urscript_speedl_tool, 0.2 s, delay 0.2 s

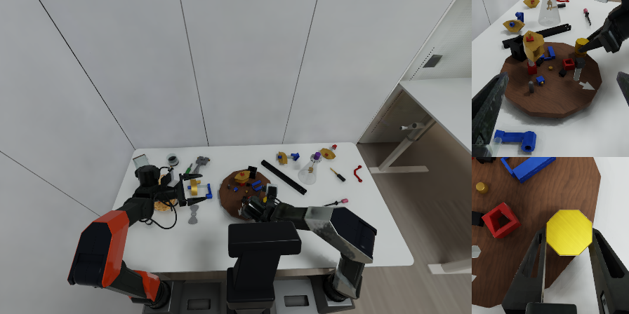R 109 772 362, 7 70 72, 99 4 -13, 33. L -140 645 369, 95 19 27, 27 -1 -96, 91. Camera 831, -2 79 62, 100 2 0

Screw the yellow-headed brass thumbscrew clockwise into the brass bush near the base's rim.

speedl(in_tool([0.001, 0.000, 0.002, -0.50, 0.01, 0.51]), a=5) # right
rq_move(255) # right
speedl(in_tool([0.000, 0.000, 0.000, 0.00, 0.00, 0.00]), a=5) # left
rq_move(0) # left
